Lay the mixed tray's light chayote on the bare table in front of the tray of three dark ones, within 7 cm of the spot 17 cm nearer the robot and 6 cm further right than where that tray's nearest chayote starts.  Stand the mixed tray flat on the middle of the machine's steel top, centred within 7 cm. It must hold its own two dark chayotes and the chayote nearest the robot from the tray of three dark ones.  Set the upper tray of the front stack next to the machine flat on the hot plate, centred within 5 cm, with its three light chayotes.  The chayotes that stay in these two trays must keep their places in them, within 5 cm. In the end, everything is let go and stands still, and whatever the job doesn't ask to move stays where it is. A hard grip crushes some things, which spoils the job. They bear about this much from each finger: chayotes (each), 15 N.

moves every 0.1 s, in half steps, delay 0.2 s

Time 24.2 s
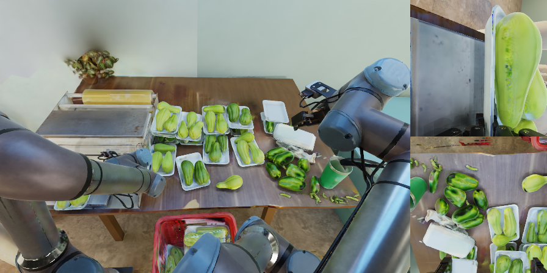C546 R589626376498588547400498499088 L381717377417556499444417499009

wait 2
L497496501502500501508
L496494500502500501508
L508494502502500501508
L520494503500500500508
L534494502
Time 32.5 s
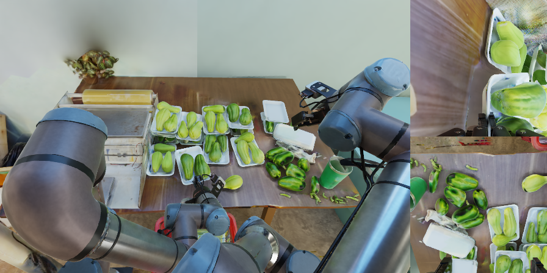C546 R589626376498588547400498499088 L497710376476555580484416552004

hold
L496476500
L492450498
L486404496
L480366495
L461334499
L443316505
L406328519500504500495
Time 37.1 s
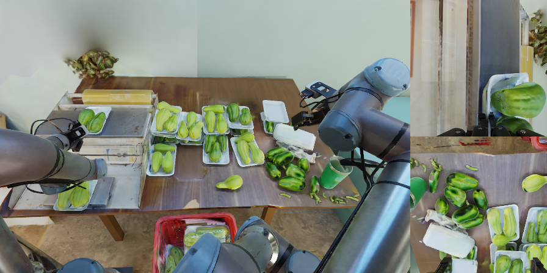C546 R589626376498588547400498499088 L366687425498555583499417555004

L500488488500500500508
L500480477500500500508
L503464464
L506454457
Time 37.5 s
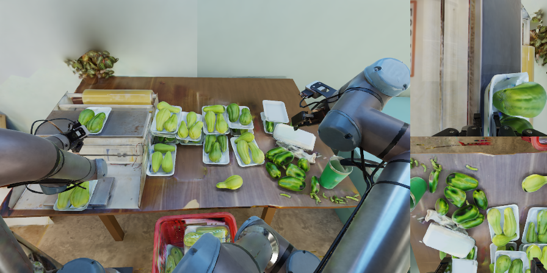C546 R589626376498588547400498499088 L366687424498556583499417556013

L524430454
L540406450
L578390454499496497540
L611378458496490495540
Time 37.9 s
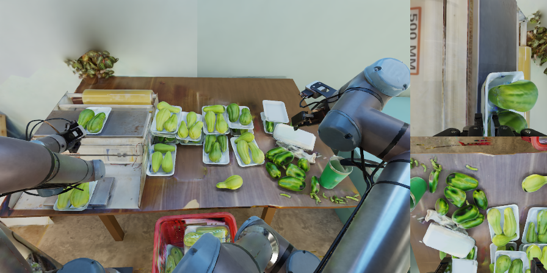C546 R589626376498588547400498499088 L367681419498556583499417556012

L653402477488472485540
L685428494479456477540
L708458509473442472540
L723478520469434467537
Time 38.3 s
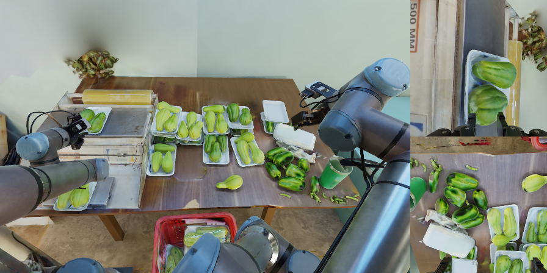C546 R589626376498588547400498499088 L385668415494561579489421560047

L733486526467430466525
L738488529467428466525
L741490531467428466512
L744492531466426467500
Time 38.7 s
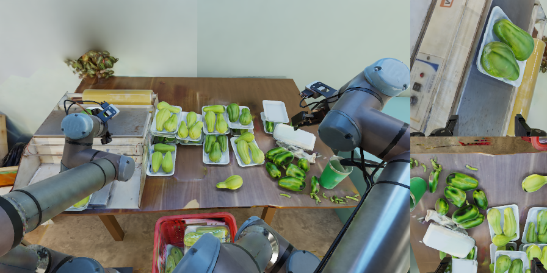C546 R589626376498588547400498499088 L412667418483574566460434564077

L744494531466426467500
L744496531464426466500
L744498531465426465500
L746498532465426465500
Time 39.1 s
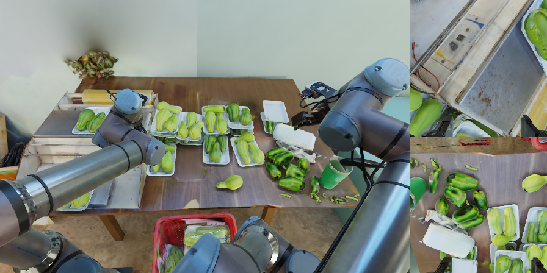C546 R589626376498588547400498499088 L437667422478584550436449558078

L746500532464426464500
L748500533464426464500
L746506532464426464500
L744512531462426462500
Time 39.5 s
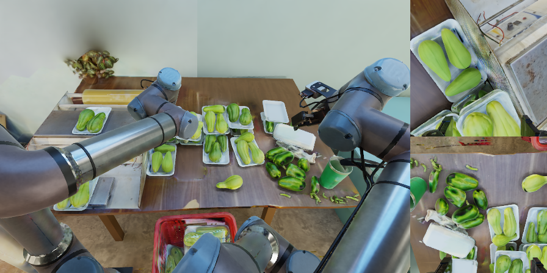C546 R589626376498588547400498499088 L470668427480594527412470538078

L732532528464428464500
L717552526465430465500
L688580522474448474500
L664600519483464482500
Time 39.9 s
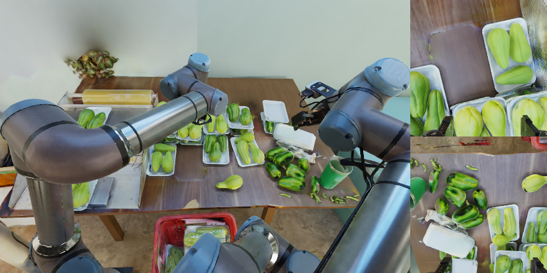C546 R589626376498588547400498499088 L498671430490599508402489513078

L633622516489480491500
L612636513496490495500
L585628510
L566616508
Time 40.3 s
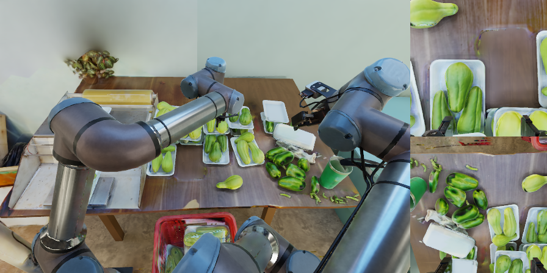C546 R589626376498588547400498499088 L513683432494600501400494502078

L543584503
L525554501
L516530501
L509514501
